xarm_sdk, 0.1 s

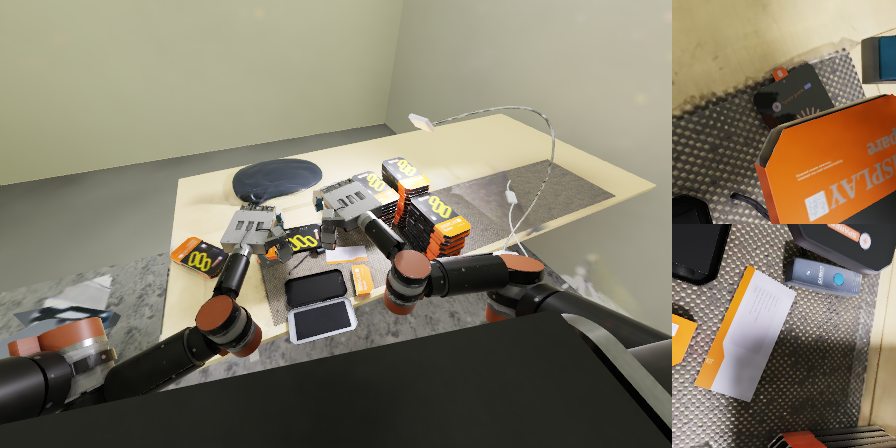R 550 -77 152, 2 1 -100, -96 26 -1, 116, tips -101 -41 148, -147 -179 139, -119 -197 137, -89 -213 135. L 556 82 107, 3 1 -100, 94 33 3, 77, tips -101 48 144, -127 160 144, -95 169 143, -46 147 130. Base. Head -11 49. Camera 125 -14 648, 67 -12 -74, -18 -98 0
right.set_servo_cartesian([549.5, -77.5, 151.8, -179.3, 1.0, -105.3])
right.set_gripper_position(693)
right.move_thumb(-100.8, -41.3, 147.6)
right.move_index(-147.0, -178.5, 139.3)
right.move_middle(-118.8, -196.6, 136.8)
right.move_ring(-89.3, -212.6, 134.9)
left.set_servo_cartesian([555.9, 81.5, 107.1, 178.3, 0.0, 109.2])
left.set_gripper_position(450)
left.move_thumb(-101.3, 48.1, 144.0)
left.move_index(-127.5, 159.9, 143.8)
left.move_middle(-95.0, 169.2, 142.7)
left.move_ring(-46.3, 146.8, 129.5)
base.move(0.0, 0.0, 0.0)
head.move(-11.5, 48.6)

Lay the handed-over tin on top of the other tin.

right.set_servo_cartesian([531.9, -95.8, 160.3, -179.4, 1.1, -105.3])
right.set_gripper_position(700)
right.move_thumb(-100.2, -41.4, 147.5)
left.set_servo_cartesian([566.7, 121.2, 105.7, 177.6, 1.4, 104.2])
left.set_gripper_position(418)
left.move_thumb(-101.3, 47.8, 144.1)
left.move_index(-127.8, 160.4, 143.8)
left.move_middle(-95.3, 169.8, 142.7)
left.move_ring(-46.4, 147.0, 129.7)
base.move(0.0, -0.1, -0.1)
